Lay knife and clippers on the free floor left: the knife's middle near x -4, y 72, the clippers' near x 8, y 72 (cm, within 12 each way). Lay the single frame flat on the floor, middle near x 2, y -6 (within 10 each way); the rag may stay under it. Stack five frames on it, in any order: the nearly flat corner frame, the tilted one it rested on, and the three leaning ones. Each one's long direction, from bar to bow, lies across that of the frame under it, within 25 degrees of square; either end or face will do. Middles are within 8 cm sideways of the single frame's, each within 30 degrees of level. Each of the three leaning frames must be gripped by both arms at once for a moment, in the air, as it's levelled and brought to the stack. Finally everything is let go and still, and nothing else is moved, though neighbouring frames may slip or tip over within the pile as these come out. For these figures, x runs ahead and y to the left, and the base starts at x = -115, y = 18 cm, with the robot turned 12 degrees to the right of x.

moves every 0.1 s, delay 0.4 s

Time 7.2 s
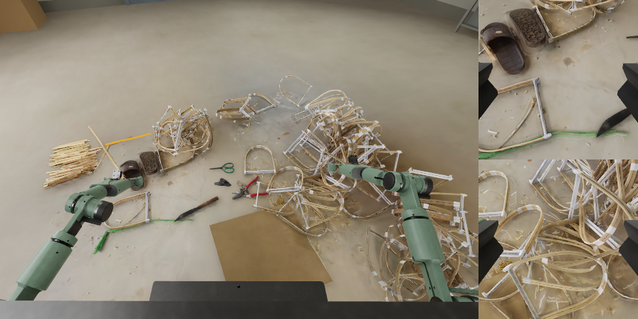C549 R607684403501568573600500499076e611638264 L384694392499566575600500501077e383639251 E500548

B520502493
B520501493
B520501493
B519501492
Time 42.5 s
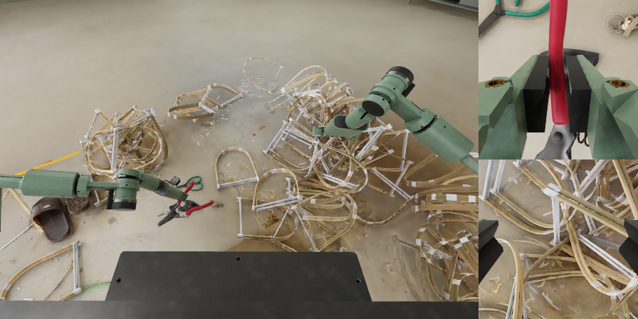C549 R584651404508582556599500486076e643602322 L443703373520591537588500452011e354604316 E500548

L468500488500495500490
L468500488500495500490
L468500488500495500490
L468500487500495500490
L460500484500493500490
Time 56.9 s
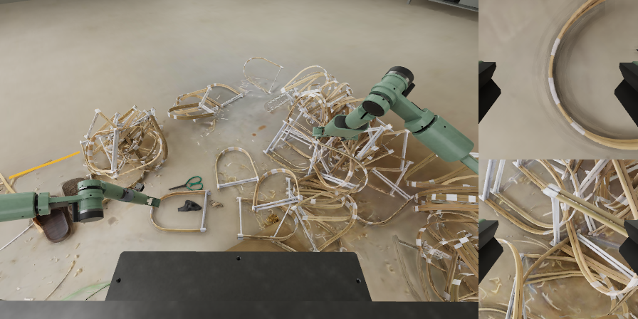C549 R584651404508582556599500486075e642602322 L409704371514591539597496475074e336605298 E500548

L541463508493506490500
L536468508495506491500
L526477506496504494500
L517485504497502496500
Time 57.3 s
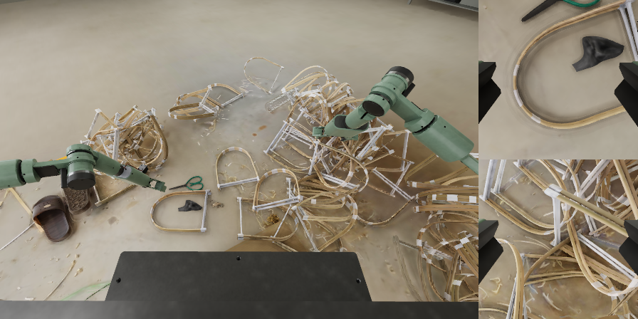C549 R584651404508582556599500486075e643602322 L424684374530591527592480466074e335595307 E500548

L508493501
L502498500
hold
hold
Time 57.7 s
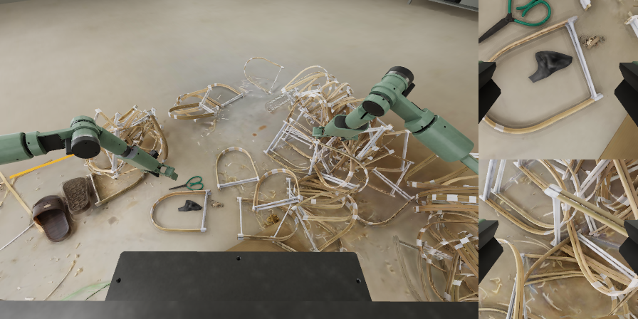C549 R584651404508582556599500486075e643602322 L435675376540590520587470462074e339591314 E500548

B502501506
B504503511
B505505516
B505507519
B505508521
B505508522
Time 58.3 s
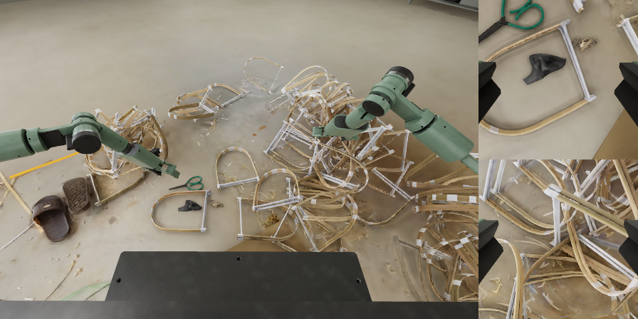C549 R583651405508582556599500486075e642602324 L436674377541589519587468462074e339591314 E500548

B505508522
B505508522
B505508522
B505509522
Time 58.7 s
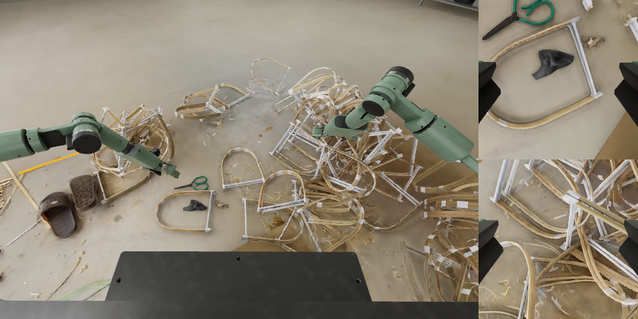C549 R582644405508582556599500486075e640594323 L434666378541589519587468462074e337583317 E500548

B505509522
B505509522
B506508522
B506508522
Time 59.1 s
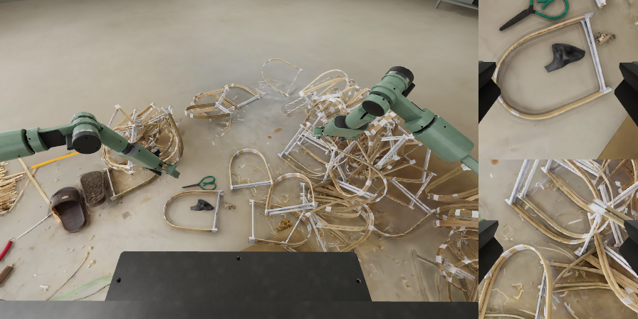C549 R582648408507582556599500487075e642599327 L435670379541589520587468463074e339587316 E500548

B506508522
B505508522
B505509522
B505509522
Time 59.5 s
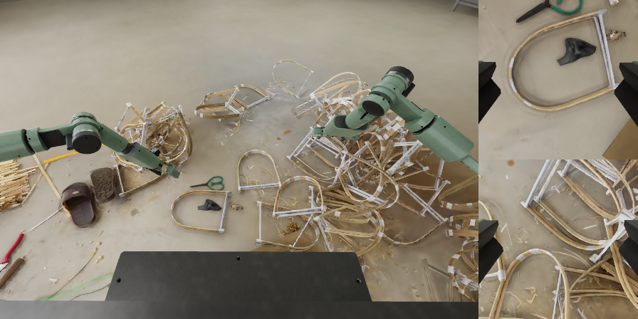C548 R582646409508582556599500487075e641597328 L434669381541589519587468463074e338586318 E500548

B505509522
B505508522
B505508522
B506508522
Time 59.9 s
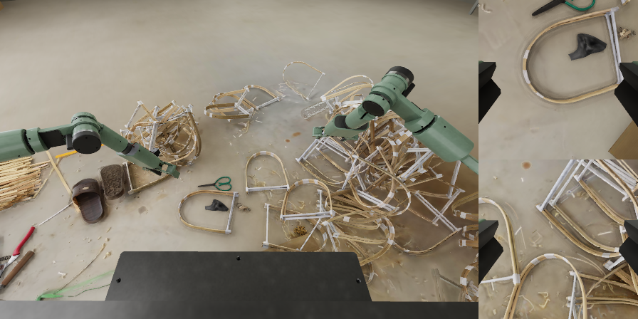C548 R584646409508582556599500486075e644597327 L437669381541589519587468463074e341586318 E500548

B506508522
B506509522
B505509522
B505509522
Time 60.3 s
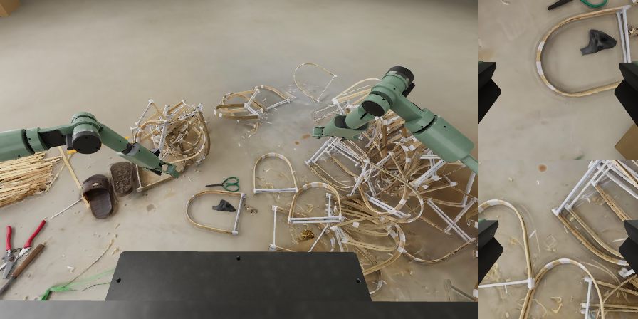C549 R582648407507582556599500487075e642599326 L435670377541589520587468463074e339587314 E500548

B505508522
B506508522
B506508522
B506508522
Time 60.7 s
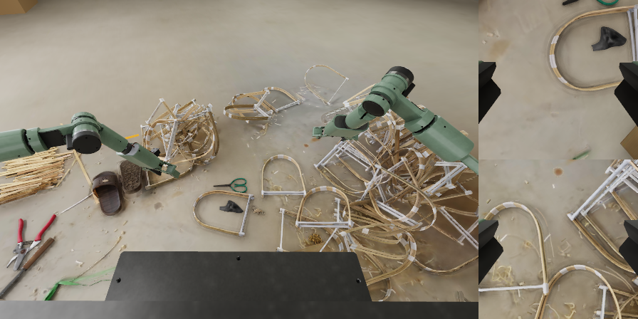C549 R580648408508582556599500487075e640599326 L433671379541589519587468463074e337588316 E500548

B506508523
B505508522
B505508522
B505508522
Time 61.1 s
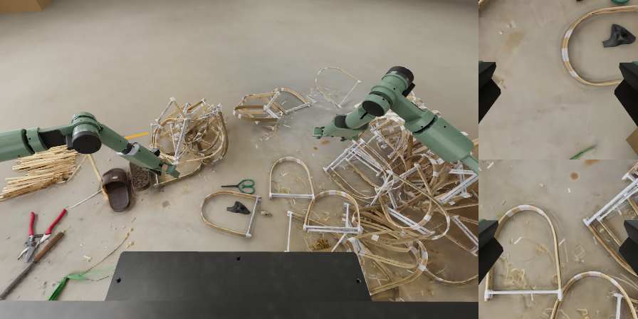C548 R582646407508582556599500487075e641597326 L434669379541589519587468463074e338586316 E500548

B506509522
B506509522
B505507517
B503505511
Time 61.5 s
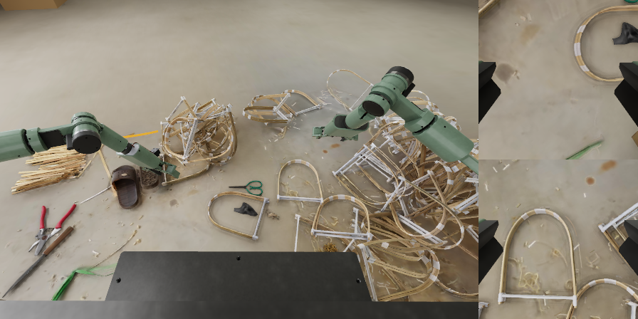C549 R583650408508582556599500487075e642601326 L435673379541589519587468463074e339590316 E500548

B502503506
hold
hold
hold
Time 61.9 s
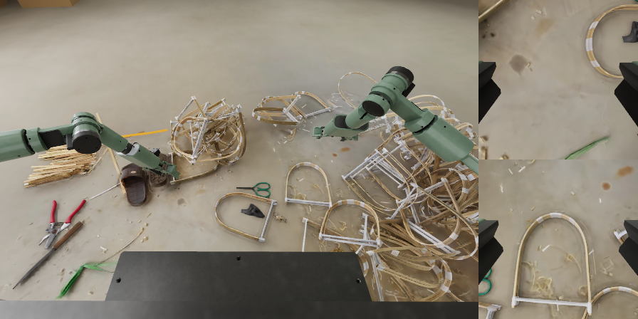C549 R585645407508582556599500486075e645596325 L438668378541589519587468463074e342585316 E500548

hold
R501508501498500500500
R501515502496500500500
R501524502493500499500
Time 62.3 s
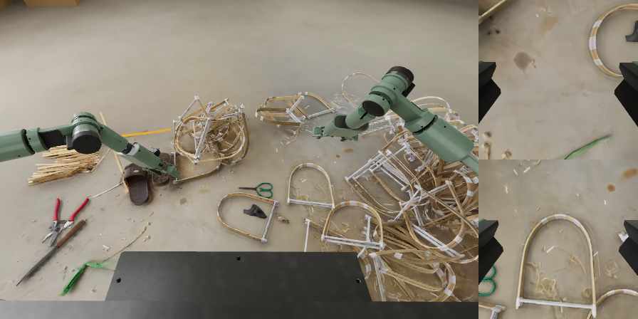C549 R587645406508582556599500486075e646596324 L439668379541589519587468462074e343585317 E500548

R501532502491500498500e482512501
R501540502488501498500e476514501
R501546501486502498500
R500541501488501499500
R500534502491500499500
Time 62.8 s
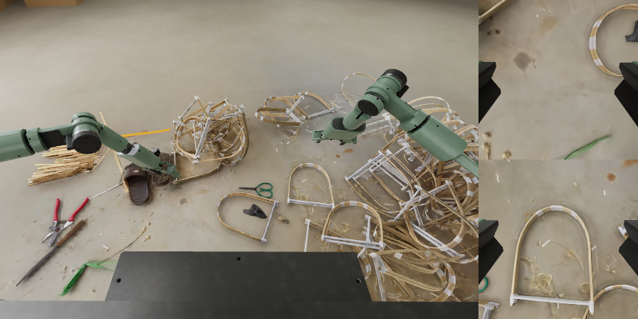C549 R588654408510587548599497486075e642598325 L439668379541589519587468462074e343585317 E500548

R500524502493500499500
R499517501495501499500e482506501
R499508501e488506499
R499502499
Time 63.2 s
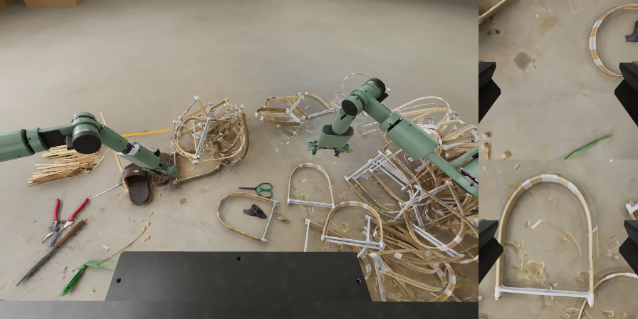C549 R590673408513594531599491485075e632601326 L439668379541589519587468462074e343585317 E500548

hold
hold
hold
hold
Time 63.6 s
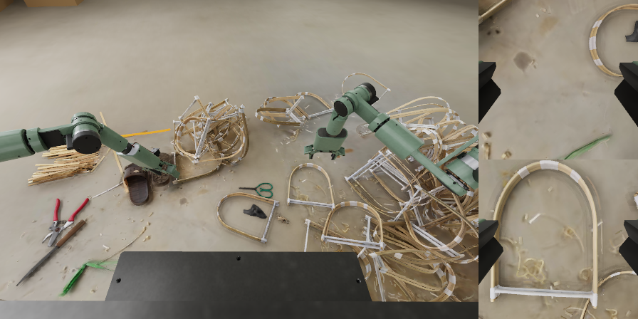C549 R588677408514595527598490485075e627602327 L439668379541589519587468462074e343585317 E500548

R504505498499500500483
R508511495498500500483
R514520490497500500488
R519526486496500500500
R525533482495500500500
R529539480495500500500e511515482
R526542482495500499500e506516483
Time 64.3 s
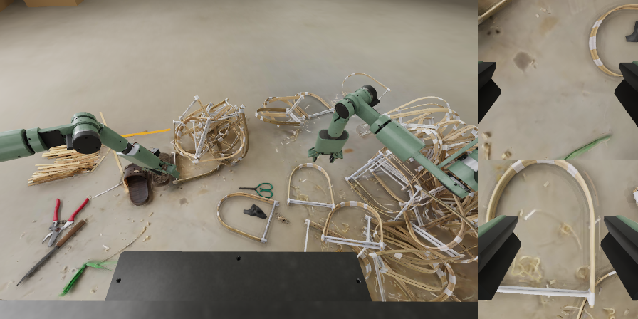C549 R592681406514596525598490486055e629604325 L439668379541589519587468462074e343585317 E500548

R521544484496501499500
R512536491
R505530494
R502521497
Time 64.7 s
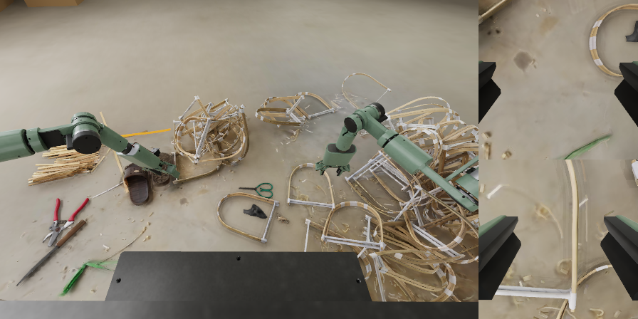C549 R602695399514597518598489487056e633608320 L439668379541589519587468462074e343585317 E500548

R502514498
R501507499
R499502499
hold
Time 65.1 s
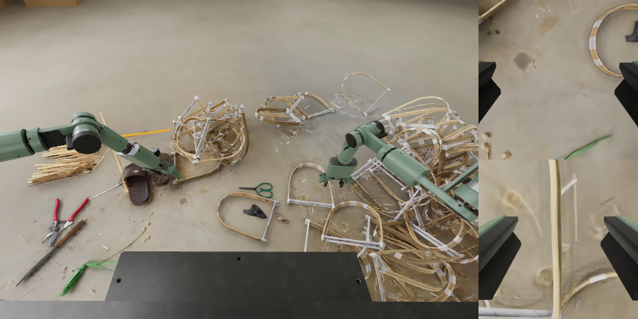C549 R607709396514598516598488486056e632612317 L439668379541589519587468462074e343585317 E500548

hold
hold
R499507500500500500460
R497513500500500500460
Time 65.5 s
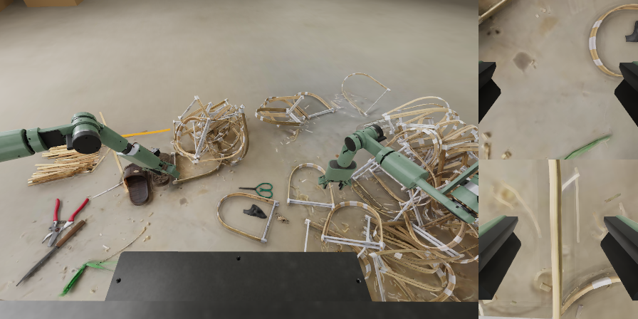C549 R607712395514598516598488486056e631613316 L439668379541589519587468462074e343585317 E500548

R497508499500499500460
R499502499500499501474
R500500500500500501494
hold
R499493500
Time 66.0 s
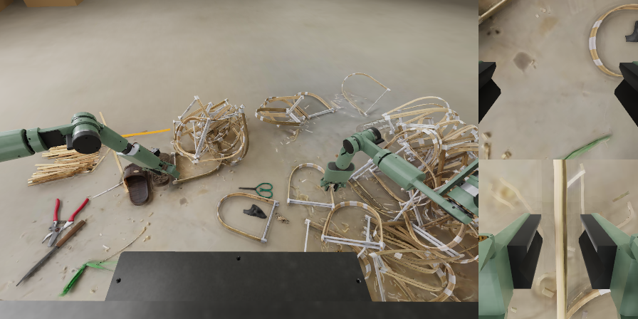C549 R606715395514598516598488486017e630614316 L439668379541589519587468462074e343585317 E500548

R499484501
R498471502
R497460502
R484455496501502501497
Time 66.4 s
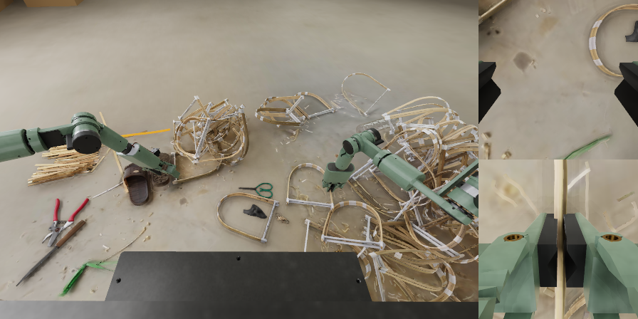C549 R606715395514598516598488487004e631614316 L439668379541589519587468462074e343585317 E500548

R472454489502503501497
R459473480502502501497
R451492474502503502497
R447501471501503502497
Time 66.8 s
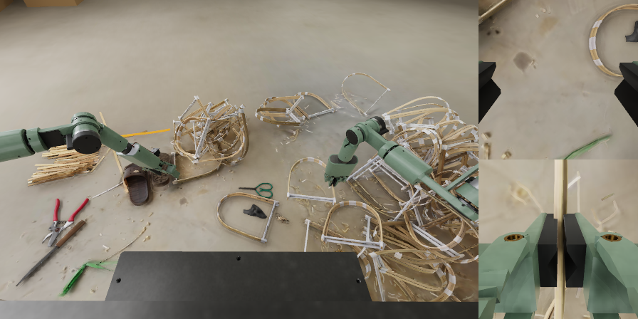C549 R604701395514598516598488486004e633612317 L439668379541589519587468462074e343585317 E500548

R446505471501502502497
R445506470502502502497
R446507470502503501497
R446506470501502502497
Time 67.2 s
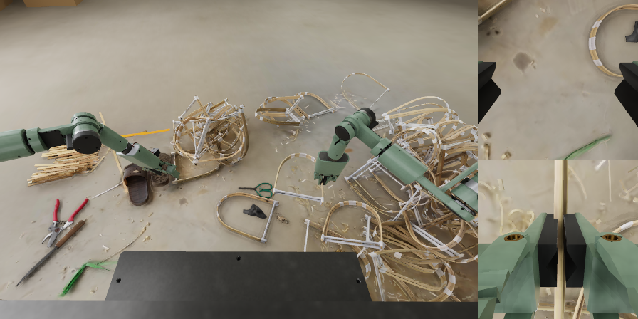C549 R586691386512598518598491480004e630613316 L439668379541589519587468462074e343585317 E500548

R445506470501502502497
R445506470502503502497
R445506470502503502497
R448513471502502502497
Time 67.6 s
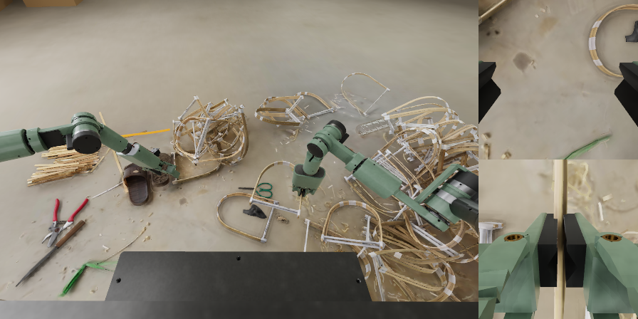C549 R560694372510597520597495475004e614620313 L439668379541589519587468462074e343585317 E500548

R451519473502502502497
R467529481
R482535490500501501497
R494527496
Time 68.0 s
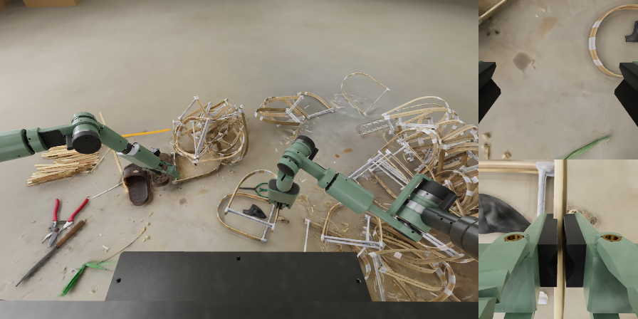C549 R537697359509597523595498470004e600624308 L439668379541589519587468462074e343585317 E500548

R498517498
R500512500
R500509500
R500504500
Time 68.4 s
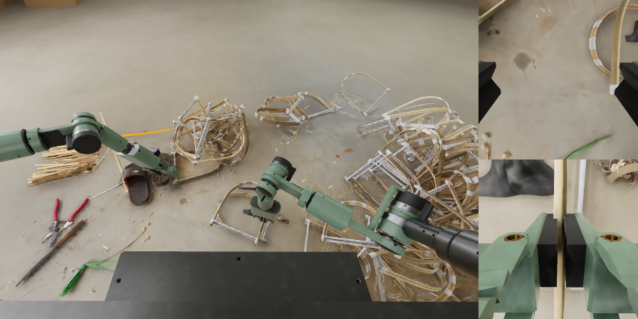C549 R528710354509597523594500467004e591627302 L439668379541589519587468462074e343585317 E500548

hold
hold
hold
R500500500500500500540
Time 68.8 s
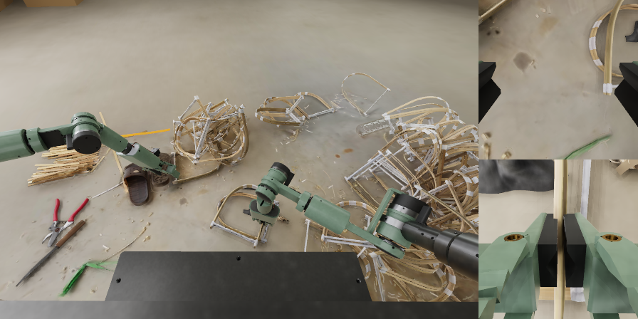C549 R527713354508597523594500467004e590628301 L439668379541589519587468462074e343585317 E500548

R500499500500500500540
R500494500500500500540
R500490500500500500540
R500481500500500500532
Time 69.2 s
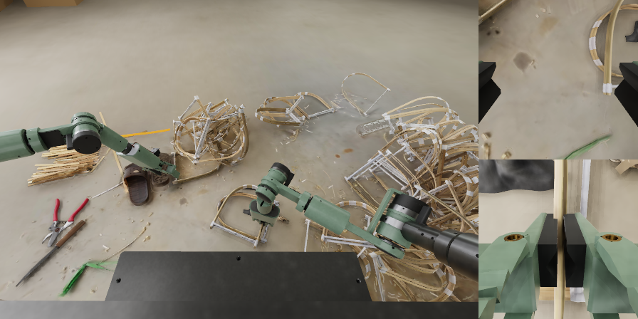C549 R527713354508597523594500467010e590628301 L439668379541589519587468462074e343585317 E500548

R500473500499500499521
R504461502499500498508
R509452503498501498500
R526458508497502496500
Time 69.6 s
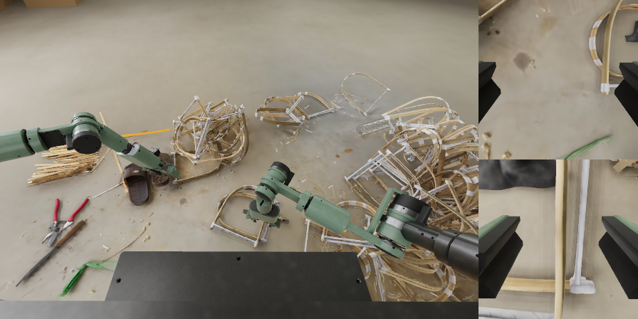C549 R527709353508597523595500468067e590627302 L439668379541589519587468462074e343585317 E500548

R541465512496502493500
R550477513495502492500
R554486515495502493500
R556489515494503493500
